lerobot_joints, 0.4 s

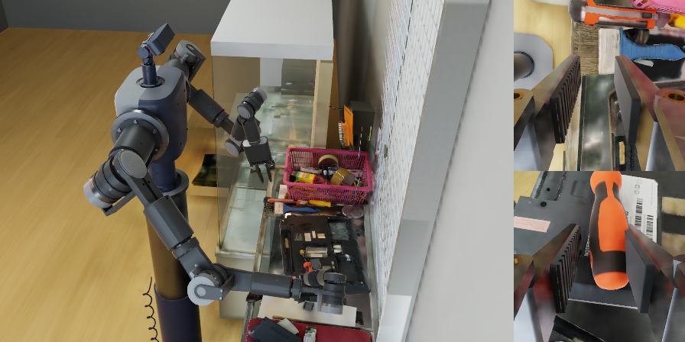R joints -47 64 74 -50 73 104 -107, 544 -275 62, -16 69 -71, 96 27 4, 28. L joints 33 110 120 93 4 -148 55, 364 104 176, 20 22 -96, 97 6 21, 24. Camera 493 -1498 1308, -8 82 -56, 99 10 0
{"right_j1.pos": -46.5, "right_j2.pos": 63.7, "right_j3.pos": 74.4, "right_j4.pos": -49.6, "right_j5.pos": 73.1, "right_j6.pos": 104.3, "right_j7.pos": -106.6, "right_grip.pos": 37, "left_j1.pos": 33.2, "left_j2.pos": 110.4, "left_j3.pos": 120.2, "left_j4.pos": 92.9, "left_j5.pos": 4.0, "left_j6.pos": -148.2, "left_j7.pos": 55.1, "left_grip.pos": 33}

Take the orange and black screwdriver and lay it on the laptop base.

{"right_j1.pos": -46.6, "right_j2.pos": 63.8, "right_j3.pos": 74.4, "right_j4.pos": -49.6, "right_j5.pos": 73.0, "right_j6.pos": 104.2, "right_j7.pos": -106.7, "right_grip.pos": 70, "left_j1.pos": 33.2, "left_j2.pos": 110.4, "left_j3.pos": 120.2, "left_j4.pos": 92.9, "left_j5.pos": 4.0, "left_j6.pos": -148.2, "left_j7.pos": 55.1, "left_grip.pos": 34}
